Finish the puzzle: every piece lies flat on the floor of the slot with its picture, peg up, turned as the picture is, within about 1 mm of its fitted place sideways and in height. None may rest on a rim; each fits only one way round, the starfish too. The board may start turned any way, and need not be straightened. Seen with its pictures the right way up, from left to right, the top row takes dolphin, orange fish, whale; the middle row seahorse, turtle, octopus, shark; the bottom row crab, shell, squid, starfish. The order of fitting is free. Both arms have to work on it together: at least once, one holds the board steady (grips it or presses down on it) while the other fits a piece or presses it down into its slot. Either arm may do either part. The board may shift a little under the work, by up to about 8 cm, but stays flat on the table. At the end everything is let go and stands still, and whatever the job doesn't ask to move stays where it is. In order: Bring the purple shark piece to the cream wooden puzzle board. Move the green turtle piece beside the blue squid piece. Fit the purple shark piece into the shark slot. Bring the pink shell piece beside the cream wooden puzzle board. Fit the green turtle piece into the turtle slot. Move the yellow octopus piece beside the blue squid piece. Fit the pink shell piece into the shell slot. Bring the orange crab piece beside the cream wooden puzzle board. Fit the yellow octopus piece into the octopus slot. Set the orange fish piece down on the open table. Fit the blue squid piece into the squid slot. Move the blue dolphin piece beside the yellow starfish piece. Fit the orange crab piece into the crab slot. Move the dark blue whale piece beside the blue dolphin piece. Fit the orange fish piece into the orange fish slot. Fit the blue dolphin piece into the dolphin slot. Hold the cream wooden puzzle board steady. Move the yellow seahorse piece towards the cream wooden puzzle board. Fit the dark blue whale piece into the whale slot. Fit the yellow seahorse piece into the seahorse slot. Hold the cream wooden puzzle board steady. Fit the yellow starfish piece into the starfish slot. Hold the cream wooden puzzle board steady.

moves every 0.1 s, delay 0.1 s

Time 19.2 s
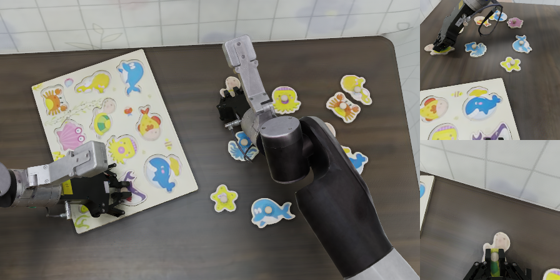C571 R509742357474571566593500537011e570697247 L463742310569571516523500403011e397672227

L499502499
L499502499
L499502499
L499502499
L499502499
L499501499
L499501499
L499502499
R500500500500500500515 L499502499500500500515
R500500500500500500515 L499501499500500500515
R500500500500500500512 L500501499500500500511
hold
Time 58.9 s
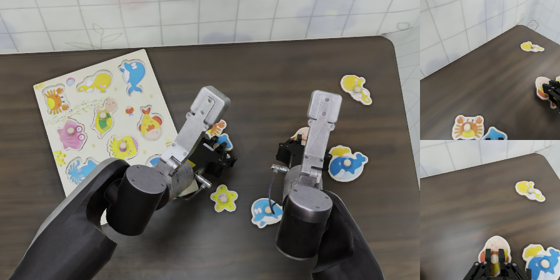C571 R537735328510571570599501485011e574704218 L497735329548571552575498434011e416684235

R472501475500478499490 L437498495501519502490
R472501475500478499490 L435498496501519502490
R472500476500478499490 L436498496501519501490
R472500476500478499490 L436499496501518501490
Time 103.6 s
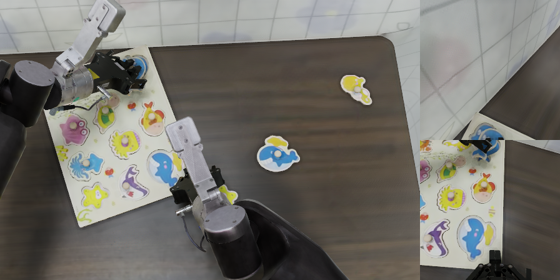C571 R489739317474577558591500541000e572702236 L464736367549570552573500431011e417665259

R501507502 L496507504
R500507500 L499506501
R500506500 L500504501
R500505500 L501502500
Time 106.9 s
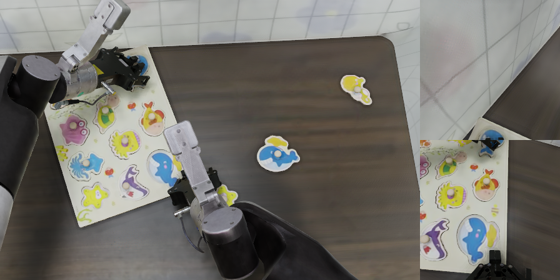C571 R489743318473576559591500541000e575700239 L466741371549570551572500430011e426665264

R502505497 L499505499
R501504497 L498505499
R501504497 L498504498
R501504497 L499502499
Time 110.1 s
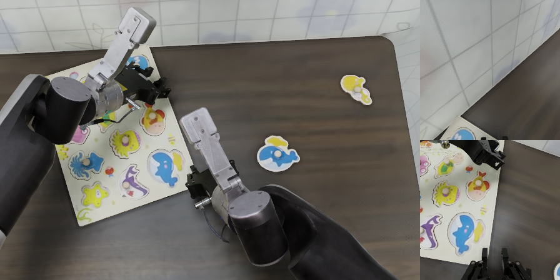C571 R497737320468578554587501549022e584696242 L476736361542572555579501439024e417671255

R549493528501491498500 L536492478501495498500
R547494527501490499500 L537493476501494498500
R549495527502491498500 L538493477501494497500e517526483
R548495527502491498500 L539494476501495497500e522527483
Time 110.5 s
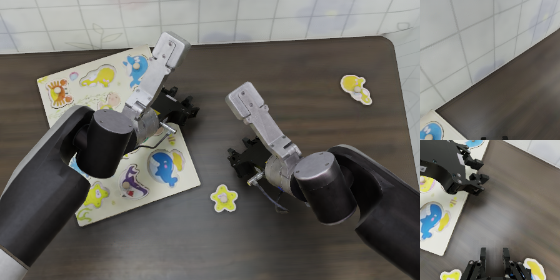C571 R517736330460579547578501563025e605682250 L490736350535572560585501448024e421680248

R547496526501490498500 L538494477501494497500
R548495526501491498500 L538493477501494497500
R547494526501491499500 L538493477500495497500
R546495525501490499500 L538494477500495498500
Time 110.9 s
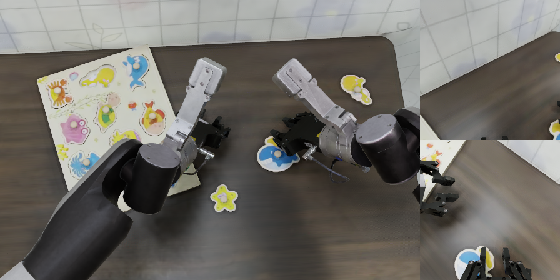C571 R533737338455580541568501573025e615670253 L501736341530572563590501455024e429689241

R546495525501490498500 L537493478501494498500
R545495525501491498500 L538493477501494497500
R544495526501491499500 L536494477501494497500
R544495525500490499500 L536494477500494497500
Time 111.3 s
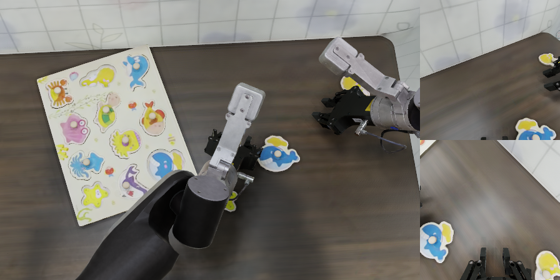C571 R554737348450580532555501584025e617662257 L515736330523571566594502465024e442696235

R537496522500491499500 L533496479500494498500
R530496520501493499500e487499515 L530496483501495498500
R520497514501495500500e488502512 L522498488500497498500e513501499
R511497511501497501500 L515498493500498498500e506499504
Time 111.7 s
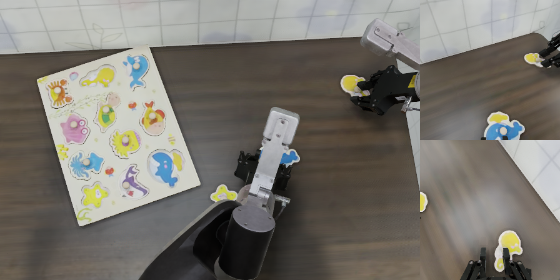C571 R569737355448581526546500589025e614659262 L526737322519572567596500472024e452699230

R504498507 L508496500
R500498505500498500500 L507496501
R498498502 L504496502
R497496502 L503496503
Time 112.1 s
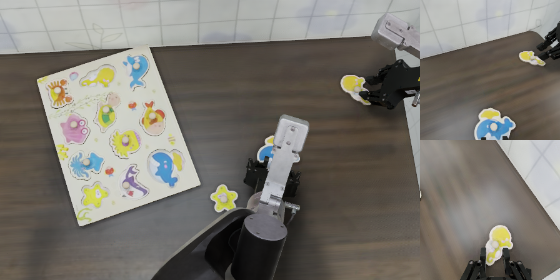C571 R571737357448581525544501590025e612660264 L528737321519572567596500473024e453699230

R496497501 L502495504
R496497501 L502495504
R496497501 L502495504
R496497501 L502496503
R497498501 L501497502
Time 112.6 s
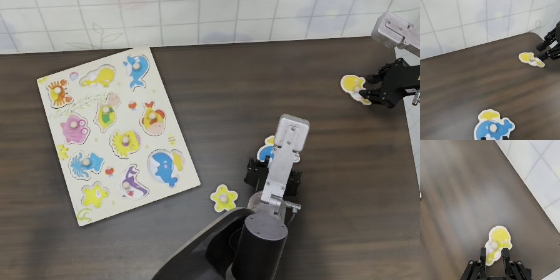C571 R571736357447581525544500590025e611659265 L528736321519571568596500473024e453698231

R498499500 L501498501
hold
hold
hold
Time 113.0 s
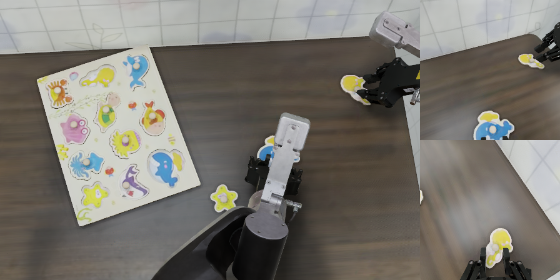C571 R570736357447581525543500590025e611659265 L528736322519571568596500473024e453698231

hold
R499502501 L501502504
R497504503 L502504508
R495507504 L503507512
R494509504 L503508515
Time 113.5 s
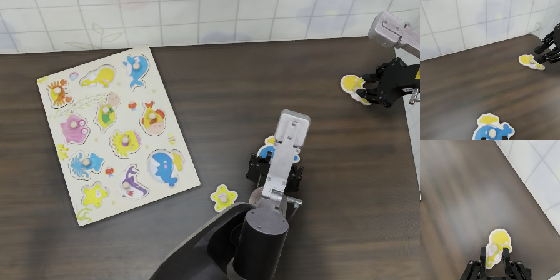C571 R569737358447581525543500590025e610660266 L529737324520571568596499473024e454698233

R494510503 L503509513e499493516
R495510502 L502509510e497493516
R497510501 L498508506
R498509500 L498508502
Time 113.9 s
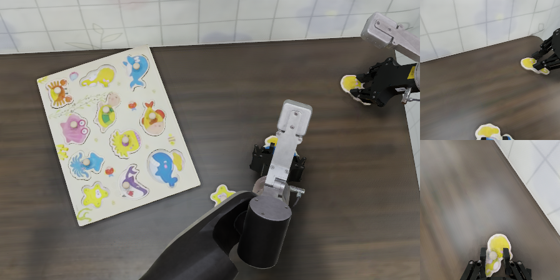C571 R568741359447581525543500590025e607661267 L531741329520571568596499473024e454696238

R499506499 L499506500
R499504499 L499503501
R500503499500500500481 L499502500500500501481e496497506
R500502499500500500481 L500501500501500500481e496497506
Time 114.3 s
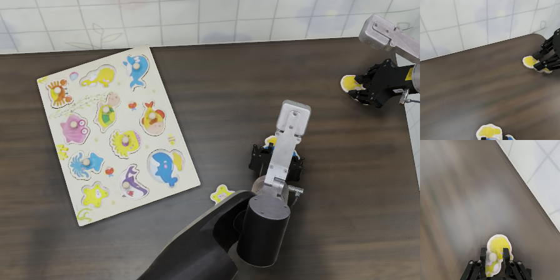C571 R567742359447581525543500590021e606662268 L531742329520571567596499473020e454695238

R500502499500500500489 L497501501501500501490
L498502500500500501495
L499501500500500500495
L499501499500500500495
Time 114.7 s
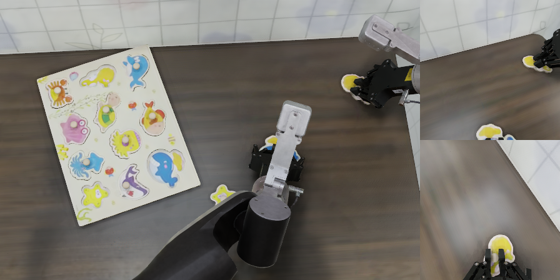C571 R567742359447581525543500590011e606662268 L530742329519571568596500473011e453695239

hold
hold
hold
hold
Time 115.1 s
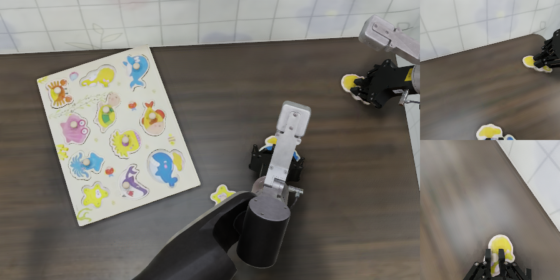C571 R567742359447581526543500590011e607662267 L530742329519571568596499473011e453695240

R500496499 L500495500
R500491499 L500490500
R497484500500502500490 L497483501500502500490
R493480502501503500490 L493480501501504499490
R485483502501507500490 L482483501501509499490e465493508
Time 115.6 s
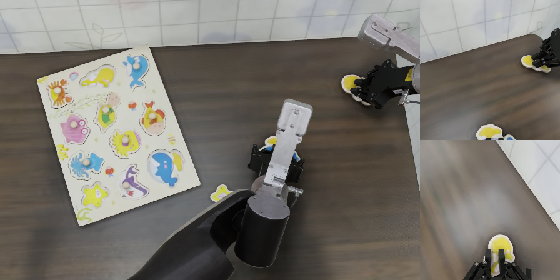C571 R566739358448582526545501589011e609661266 L529738328521571567596500471011e450694240

R479488500501512500490 L474489499500514500490e451489509
R471494496501515501490 L461493501502519501490
R467497494500517501490 L457497498502522500490
R463499493500517501490 L450499500502522502490
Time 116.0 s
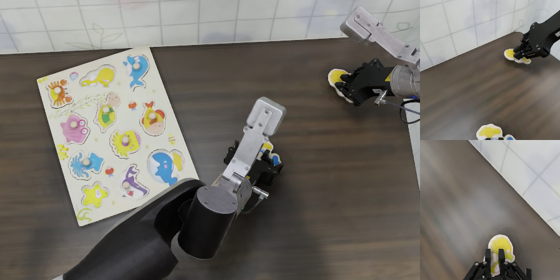C571 R558736358455581537563499578011e612664261 L519735326538571559586498448011e431688242

R461498494500517501490 L452497500502522502490
R460499493500517501490e478536491 L452496500502522501490
R459498493500517502490e470540491 L452497499501522501490
R458499492500518503490 L450499500501522502490
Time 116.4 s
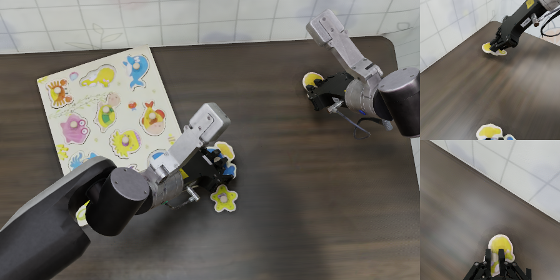C571 R544736356468582548582498558011e606675257 L502735323556570543562498422011e408673243

R459499493500517502490 L451499500501522502490e479474497
R457499493499517503490 L458500501501519501490e488484498
R457498494500518503490 L465500501501516500490
R455498493500518503490e443521494 L475502501501512501490
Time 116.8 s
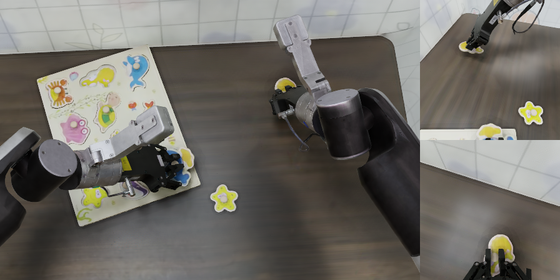C571 R529736354485581557596497529011e585691253 L483735320568570522532499405011e399663242

R456499492499518503490e447512497 L482504502501507501490
R464499496500515502490 L492505500500504500490
R466500496500513502490 L496507500500503500490
R478502498500510501490 L500505500
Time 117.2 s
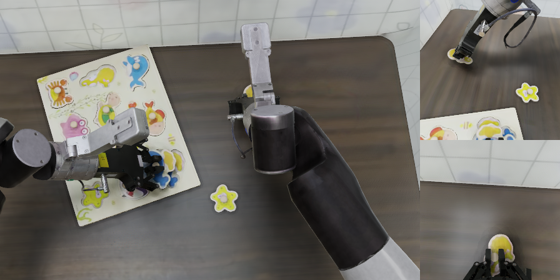C571 R516736351497581558600499508011e567695251 L477737320568571518526499403011e399661243

R482503498500506502490e489497505 L501503501
R492505500500503501490e500496507 L502502500
R497503503501501499490 L502501499
R499502503 L502500499
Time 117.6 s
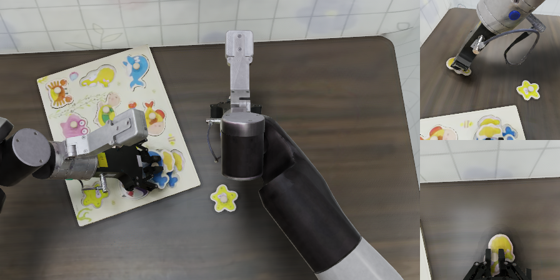C571 R511739350501581558600499499011e561695251 L477739321569571517525499403011e399662244

R498501503 L502500499
R499499503 L502500499
R499497503e504497505 L502500500
R499497503e504497505 L502499500
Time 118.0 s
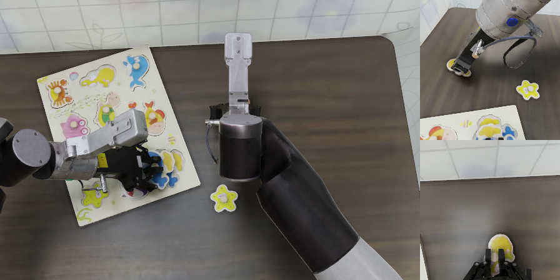C571 R510740349501582558600500499011e561695251 L477739320569571517524500403011e399662244

R501496504
R501496503
R501496503
R500497503
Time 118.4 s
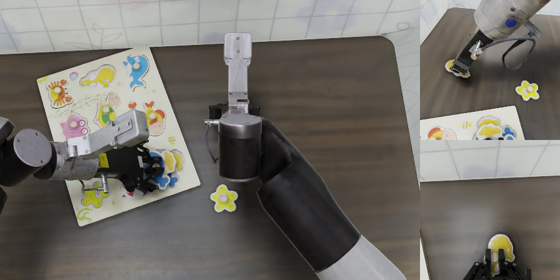C571 R510740350501581558600499499011e562695252 L477739320569571517524499403011e400662244

R500499502
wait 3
L502500500
R500502500 L504500501
R500503499 L506500502
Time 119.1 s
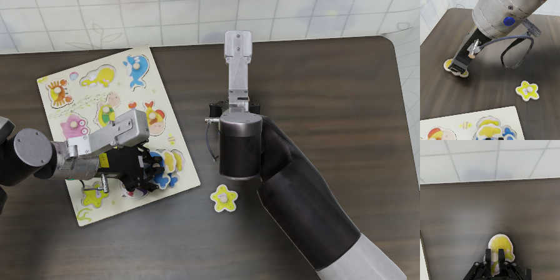C571 R510740350501581559600500499011e562694252 L478739320569571517524499403011e400662244

R501504499 L507501503
R501505499 L506502503
R501506499e506498504 L505502502
R500506499e507498504 L503503502
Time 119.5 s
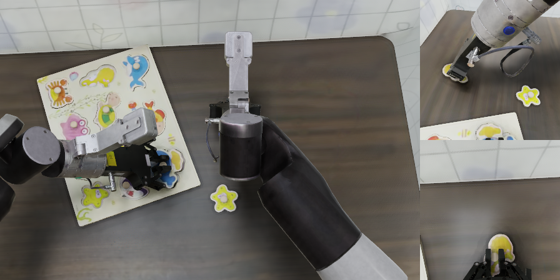C571 R510741350500581559600500499011e562694252 L481739321569570516524499403011e401663245

R503503501 L501504502
R501503500 L500504501
R500504500 L499505500
R500504500 L499506499
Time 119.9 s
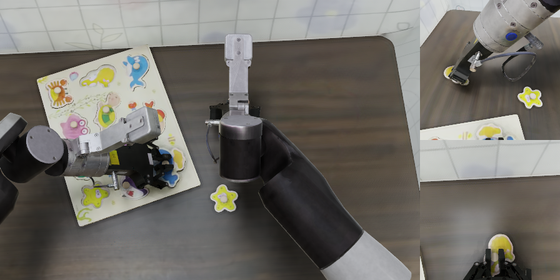C571 R510742351501581559600500499011e564694253 L481739322569570517524500403011e402663246

R501503499 L499506499
R501503498 L500506499
R501503498e505498504 L500506500
R501503498e505498504 L499505499
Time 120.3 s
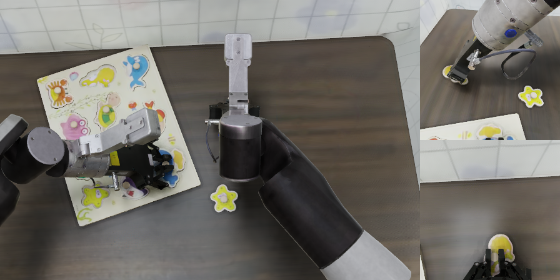C571 R510742351501581559600500499011e564694254 L482740322569570517524500403011e402664246

R501503498 L498505498
R501503498 L498505498
R501503498 L498505498
R501503498 L498505498
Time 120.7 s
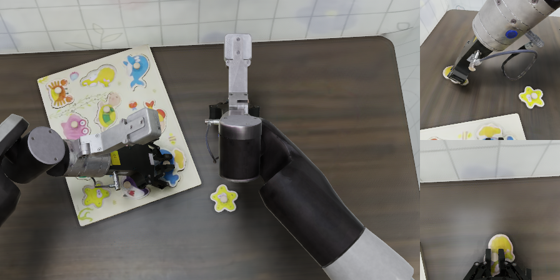C571 R510742351501581559600500499011e565693254 L482740322569570517524500403011e402664246

R501503498 L498504498
R501503498 L498504498
R501503498 L498504498
R501503499 L498504498
R500503499 L498504498
R500503498 L498504498
R501503498 L498504498
R501503498 L498504498
R500503498 L499502499
R500503498 L500500500
R501503498 L499501499
R501503498
R501503499 L498501498
R500503499 L498501497
R501503498 L498502498
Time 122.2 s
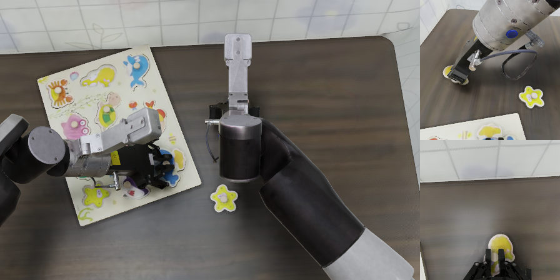C571 R510742351501581559600500499011e565693254 L482741322569571517524500403011e402664246

R501503498 L500500501
R501503498 L501501502
R500503498 L501502502
R501503498
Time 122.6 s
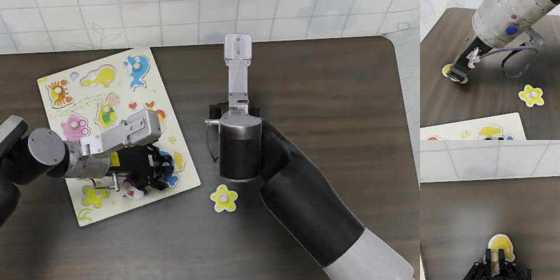C571 R510742351501581559600500499011e565693254 L482741322569571517524500403011e402664246

R501503498
R500503498
R501503498
R501503498
R500503498
R501503498
R501503499
R500503498
R501503498
R501503498
R501503498
R501503498
R501503498499500500516 L499501499500500500515
R501503499499500500516 L499501499500500500515
R501502499499500500512 L500500500500500500511
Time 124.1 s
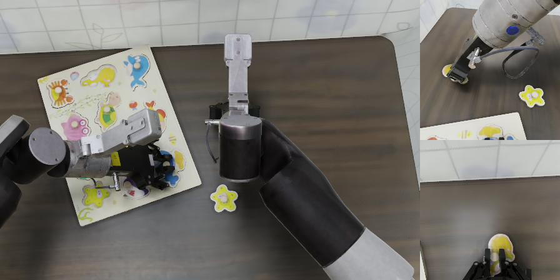C571 R510742351501581559600500499017e565693254 L482742322569571517524500403018e403664246

L500498501
hold
hold
hold
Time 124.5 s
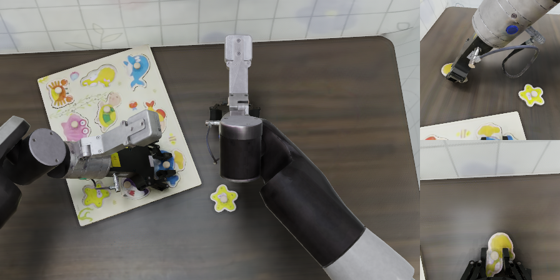C571 R510743350500581558600500499024e565693254 L481742322569571517524500403024e403664246

R500494500 L500494501
R500489500 L501489501
R503482499502499501500 L503484502500497500500
R506478497503497501500 L505483503500496500500
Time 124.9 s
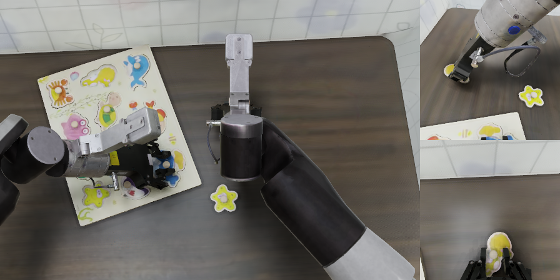C571 R511741350501581558600499499024e567693254 L481739322568571517525499403024e402663246

R519483489503493501500 L509486506501491499500
R528487483505490501500 L512491508501486499500
R542492475507488501500 L517497507500482500500
R548494470507486501500 L520499509499479499500
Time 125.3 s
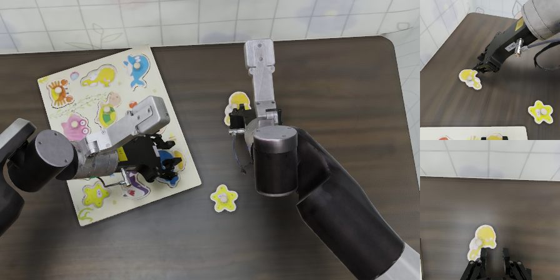C571 R519734345492578562599501511024e581694248 L484735326563571530542501409024e401664244

R547496472506487500500 L524499507499479498500
R540495477506489500500 L523499508500478499500
R529496483504492500500e539482476 L525499508500478499500e527536491
R521497488503495499500e525486482 L526499508499478498500e535539491
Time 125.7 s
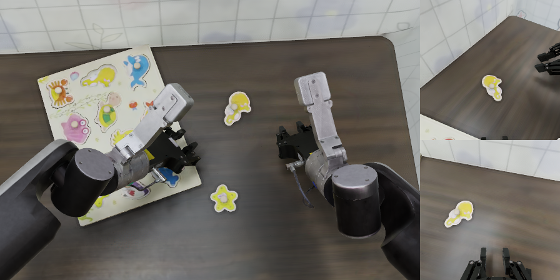C571 R538733334479572566595500530024e608688236 L491735333546572553574502432024e409675241

R509497493502497500500 L527500507499478497500
R504497497 L526499508500478497500
R500496499 L525499508500478498500
R498496500 L525501508499478498500
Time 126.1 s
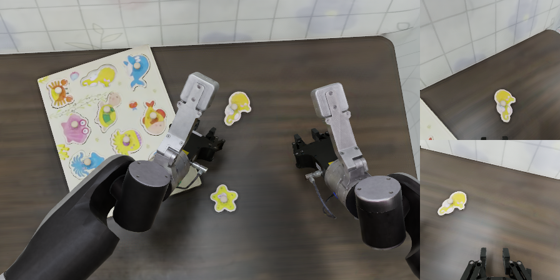C571 R541733332478572566595499532024e613685233 L498734338526571566592502462024e427688239

R497496501 L526501509499478497500
R497496501 L525501509499477497500
R497496501 L522501508499480498500
R498497501 L521502506499484498500
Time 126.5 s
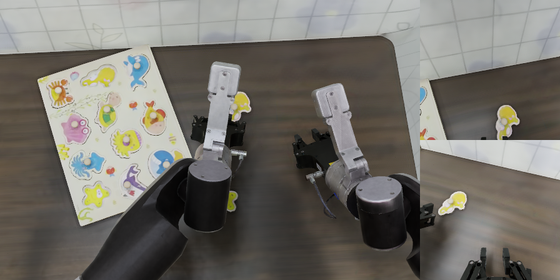C571 R541733332478572566595499533024e613684233 L505735342506570571600501491024e446694239

R498498501 L514502505500488499500
L511501504500492499500
L506501503500495499500
L504501502e499495510
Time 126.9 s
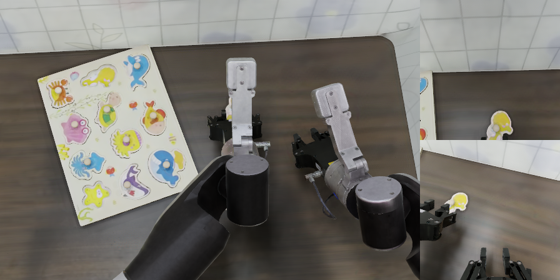C571 R541732332477571566595500533024e613684233 L510736344496571571600500507024e458694241

Le495495509
L498499502
hold
hold
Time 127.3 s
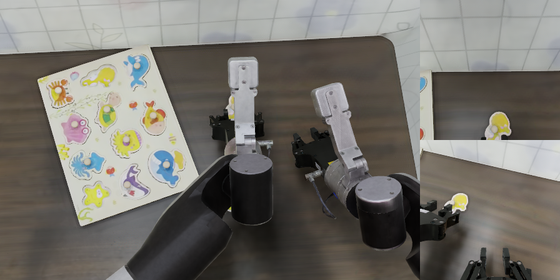C571 R541732332477571567595500533024e613685233 L510736344495571571600500508024e458693242

hold
hold
R500500500500499500482 L501501504
R500500500500499500482 L501503508
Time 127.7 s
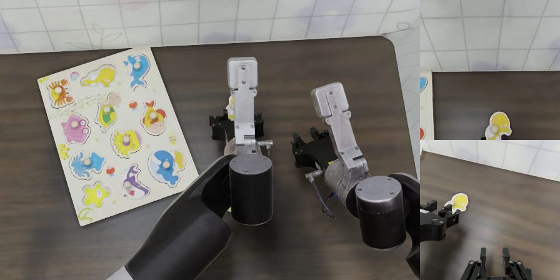C571 R540732332477571567594500533021e613684233 L510736344495571571600499508024e458693243

R502501500500500500489 L501506513
L501508516
L500508514e500489517
L500508510e498489516
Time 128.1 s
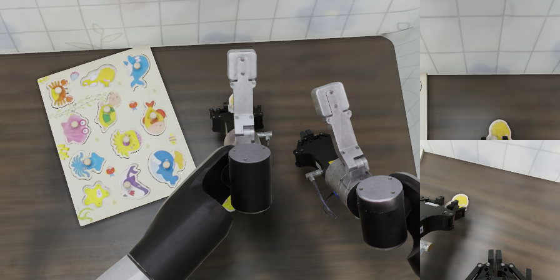C571 R541732332477571567594500533003e613684233 L511739349495571570600499508024e459690246

L497506508
L498506504
L499504502
L501501501
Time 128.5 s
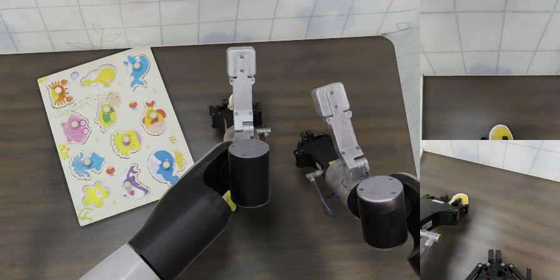C571 R541732332477571566594500533003e613684233 L510742351495571570600499508024e458688249

L501500500500500501482e497495507
L501500500500500501481e497495507
L497498503501500501490
L498500501500500500495
